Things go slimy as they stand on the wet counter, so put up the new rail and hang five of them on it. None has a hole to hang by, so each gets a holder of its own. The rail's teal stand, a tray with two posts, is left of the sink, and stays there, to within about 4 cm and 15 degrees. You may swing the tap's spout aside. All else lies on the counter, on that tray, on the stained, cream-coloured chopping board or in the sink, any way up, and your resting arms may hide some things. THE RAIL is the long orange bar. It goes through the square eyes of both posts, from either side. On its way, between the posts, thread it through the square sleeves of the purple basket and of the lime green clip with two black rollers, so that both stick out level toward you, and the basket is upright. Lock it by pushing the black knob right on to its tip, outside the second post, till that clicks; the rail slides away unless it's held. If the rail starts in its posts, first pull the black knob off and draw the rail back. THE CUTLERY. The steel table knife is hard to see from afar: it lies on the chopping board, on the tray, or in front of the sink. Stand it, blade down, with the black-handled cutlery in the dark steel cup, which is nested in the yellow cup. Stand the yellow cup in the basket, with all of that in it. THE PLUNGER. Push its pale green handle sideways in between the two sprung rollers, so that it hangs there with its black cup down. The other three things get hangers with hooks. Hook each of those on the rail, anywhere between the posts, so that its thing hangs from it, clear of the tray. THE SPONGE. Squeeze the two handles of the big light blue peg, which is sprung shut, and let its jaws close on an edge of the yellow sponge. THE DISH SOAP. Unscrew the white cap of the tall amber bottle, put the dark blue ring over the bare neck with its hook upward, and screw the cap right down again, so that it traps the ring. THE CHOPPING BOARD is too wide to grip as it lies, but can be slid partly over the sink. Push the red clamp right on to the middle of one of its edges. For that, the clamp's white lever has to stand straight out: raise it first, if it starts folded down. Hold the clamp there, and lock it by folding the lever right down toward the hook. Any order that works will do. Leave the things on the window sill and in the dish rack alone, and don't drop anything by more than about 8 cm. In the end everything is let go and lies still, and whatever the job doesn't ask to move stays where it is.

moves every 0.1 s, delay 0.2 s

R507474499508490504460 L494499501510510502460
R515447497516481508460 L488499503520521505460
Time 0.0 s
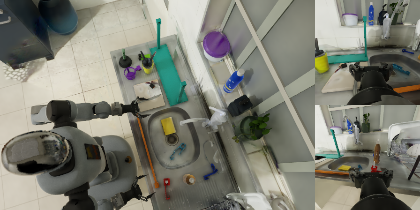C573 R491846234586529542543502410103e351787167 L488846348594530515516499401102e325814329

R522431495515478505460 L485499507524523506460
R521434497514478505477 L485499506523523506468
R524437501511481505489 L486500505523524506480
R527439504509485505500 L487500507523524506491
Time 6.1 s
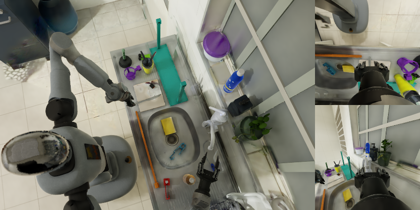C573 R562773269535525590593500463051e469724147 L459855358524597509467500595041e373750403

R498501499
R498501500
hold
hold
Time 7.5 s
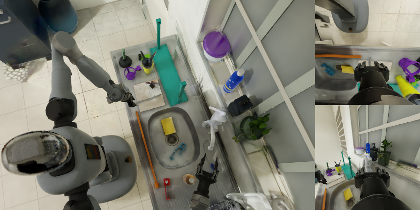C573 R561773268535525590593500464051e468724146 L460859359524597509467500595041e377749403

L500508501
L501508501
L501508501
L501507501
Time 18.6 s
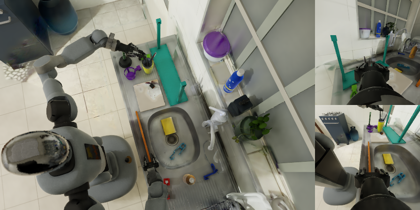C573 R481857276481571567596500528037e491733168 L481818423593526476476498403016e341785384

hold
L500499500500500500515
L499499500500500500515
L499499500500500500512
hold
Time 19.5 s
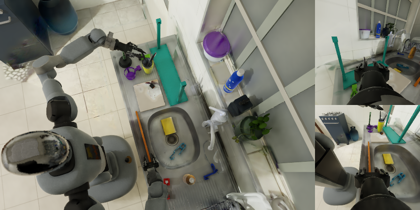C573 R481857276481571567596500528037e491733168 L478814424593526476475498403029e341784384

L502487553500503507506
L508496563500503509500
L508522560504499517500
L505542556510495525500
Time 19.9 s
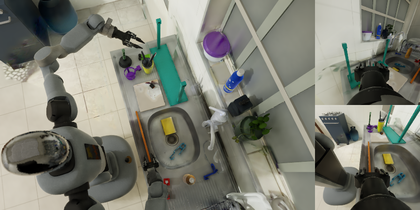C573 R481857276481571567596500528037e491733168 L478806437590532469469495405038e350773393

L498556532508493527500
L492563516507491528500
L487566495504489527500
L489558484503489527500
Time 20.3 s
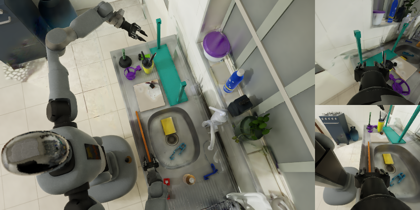C573 R481857276481571567596500528037e491733168 L480823456575563481478496402038e369749402

L491554474502490525500
L487555472503490526500
L492533479502495515500
L497510489500501504500e509491500
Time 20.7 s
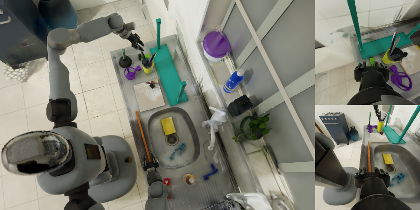C573 R481857276481571567596500528037e491733168 L473851450543590499502498400038e373745403

Le505493500
hold
hold
hold
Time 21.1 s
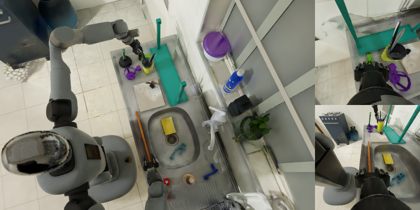C573 R481857276481571567596500528037e491733168 L472854448539592499501498400038e377742403

hold
hold
R497508508 L504511500
R495515514 L507519500500499499500
R494512511 L503516501
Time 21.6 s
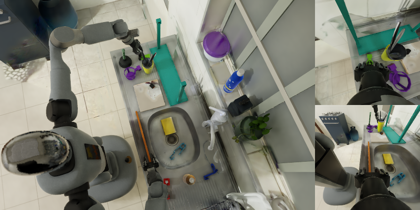C573 R481857276481571567596500527037e491734168 L473854448540592498501498400038e378742403

R496510509 L502513501
R498509509 L506511501
R497509508 L505511500
R499506505 L503507501e512496500
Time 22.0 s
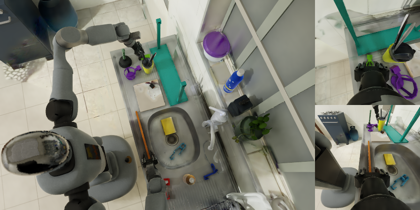C573 R479862281481571567596500528037e495737173 L475860447540592499502498400038e384741403

R499504504 L503505501e511495499
R499504505 L501507502
R498505506 L500508501
R498506505 L502507501
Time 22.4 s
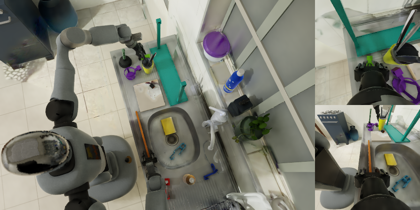C573 R479865283481571567596500528037e497740176 L477863447540591499502498400038e389740403

R499505505 L505506500
R499503503 L503504501
R500501502500499500463 L501501501500499500463
R500501501500500500463 L501499501500499499463
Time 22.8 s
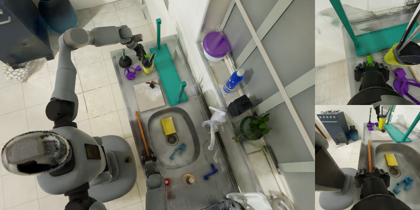C573 R478866285480571567596500528037e498741178 L478866447540592499502498400038e392741403

R500500501500500500475 L500500500500500500472
R499500500500500500489 L500500499500500500474
R499500500500500500489 L500500500500500500474
R499500500500500500489 L500500500500500500474
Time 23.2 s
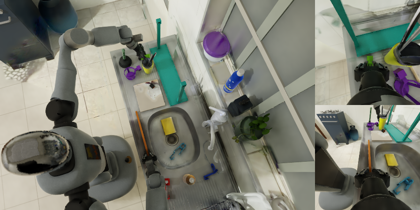C573 R478867285480571567596500528012e498741178 L478866448540591499502498400027e392741403

L500500500
hold
L500500500
L500500500
R501482500 L499489502
R501464500501500499490 L499478503
R507450503503500491490 L501482514500496499490
R509448503503500484490 L501493523500493500490
R511447503504499481490 L498498530501493501490
R514448503505498480490 L500498531501493500490
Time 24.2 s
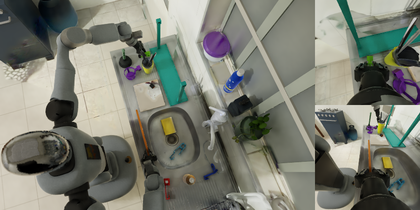C573 R480853285487572568596491527012e493732173 L478860451540591500506498400026e390740403

R522449504506498479490e474481472 L499499532501493500490
R526450504506498479490e474487472 L499498533501493500490
R532451504507498480490 L500501529501494500490
R536451504507497480490 L499505526501494500490
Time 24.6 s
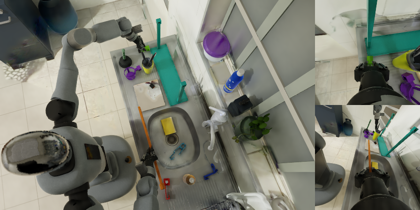C573 R488833286507569572588462529012e483722163 L477860462540592504516498401026e396742403

R541455503508498480490 L499507515501497500490
R543456503508498480490 L498509508
R546461502508499480490 L495512507
R548462503509499479490 L493516506502500502490
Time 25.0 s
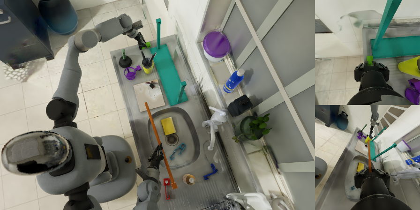C573 R503815287522557579571435527012e475719155 L479861469541591505521496402026e402745402

R500500500500500500490 L500500500500500500490
R500500500500500500490
R503491504502497494490 L499500500
R510493500502501497490 L498499500
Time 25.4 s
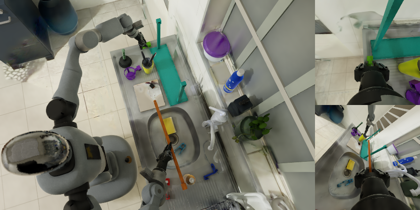C573 R512807287529549582559423524012e473719152 L480861469542591505521496402026e403746402

R502498500
R502498500
R502498500
R502498500
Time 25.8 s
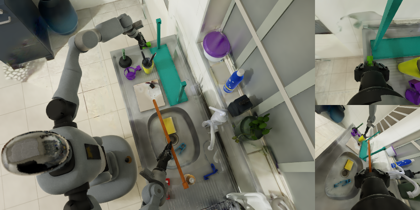C573 R514805288530546583556421523012e473719152 L479861469542591505521496402026e402745402

R501498500
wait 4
R519487505504499492490 L498474495
R537473510507498483490 L496448491
R549474507508499480490 L502435486
R549479503509500480490 L501437483
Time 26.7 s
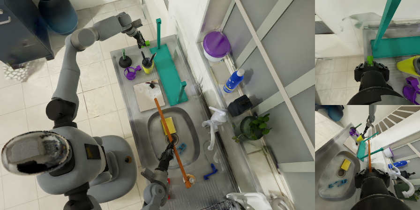C573 R519801289533540586549415521012e473720153 L477854469540591506522497402026e397742402

R553486502508501480490 L500438483
R555487505508501480490 L500438483e481464490
R558492513508502481490 L497441475e490443481
R559498519508502481490 L489443472
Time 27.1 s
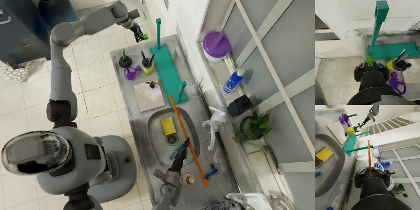C573 R539791291541516590520402509012e480724157 L476828463541591505522496403026e381731401

R534502513504501488490e522521522 L483460458
R513504503500501497490e506511504 L482471447e477449467
R502500500 L480485437499501502490e477454465
L478493436
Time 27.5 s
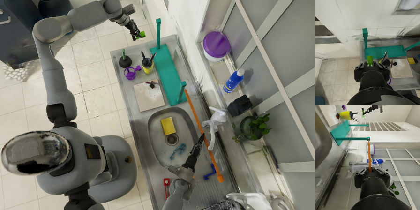C573 R557789296544500590500400500012e490731167 L472806450542590506523496403026e374710391

L483504431
L489507430499501502490e490470468
L498515431e506470472
L503522435
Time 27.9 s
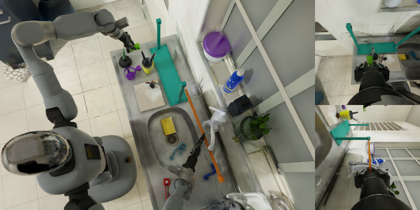C573 R557789296545500590500400500012e490731167 L464803425541591507523497403026e364696379

L510531437499501502490
L516532440e532489497
L518534442e541490500
L517535445500501503490
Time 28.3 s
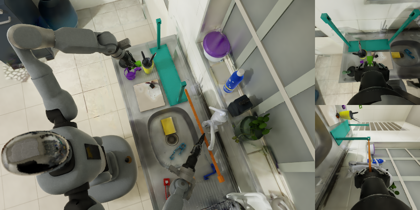C573 R557789296544500590500400500012e490731167 L468812401540591507524497403026e368689374

L517540448
L516543451
L508551466
L504555481
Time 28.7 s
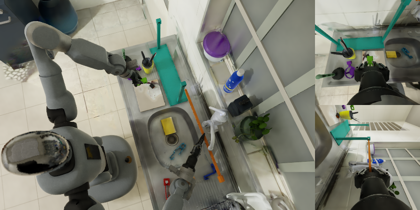C573 R557789296545500590500400500012e490731167 L475827380538592508524498403026e385690377

L500555493e529542529
L501551498e523543527
L501540499
L501531500
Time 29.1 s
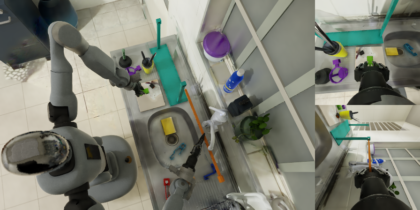C573 R557789296545500590500400500012e490731167 L477850373538592506523498403026e399703387

L503516501
L501505501
L503499500
hold
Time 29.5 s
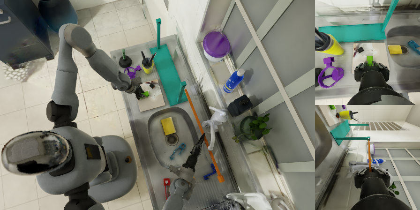C573 R557789296545500590500400500012e490731167 L476860373537593506523497403026e405712392

hold
L501503500
L501506500
L501507501
L501507501
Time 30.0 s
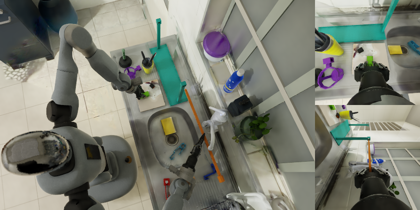C573 R557789296545500590500400500012e490731167 L477861373538592506523497403026e406713392

L500500500
L500500500
hold
hold
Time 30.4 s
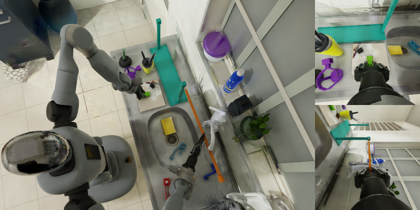C573 R557789296545500590500400500012e490731167 L477861373538592506523497403026e407713392

hold
hold
L500500500500501500515
L500500500500501500515
L500499500500500500513
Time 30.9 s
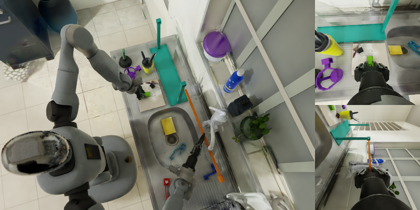C573 R557789296545500590500400500012e490731167 L478861373538592506523497403026e407713392

L499499500
L495489501501502496521
L491479500502503493521
L490482497505504485514
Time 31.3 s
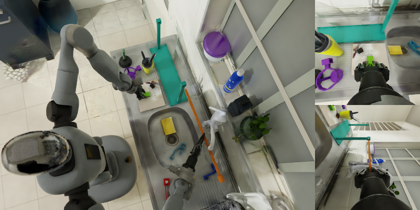C573 R557789296545500590500400500012e490731167 L478860373539592507522498402043e405713392

L492487496508507476500
L480497485507502475500e476535519
L478499480508496475500e473563527
L476507479505495474500
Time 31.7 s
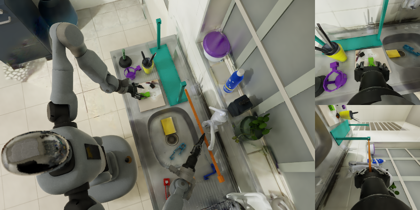C573 R557789296545500590500400500012e490731167 L476852375564576512514504401060e394716395

L477511486503496472500
L478517501502495470500e369618479
L477522513501494468500e364616447
L482521514501495481500e420570456
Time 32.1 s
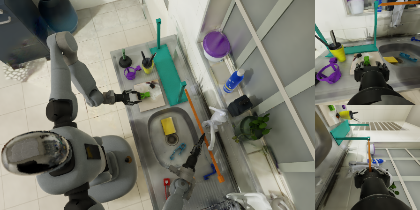C573 R557789296545500590500400500012e490731167 L470853367588544518518504402060e373747402

L489516511501496497500e477523482
L502498503
L501498500
hold
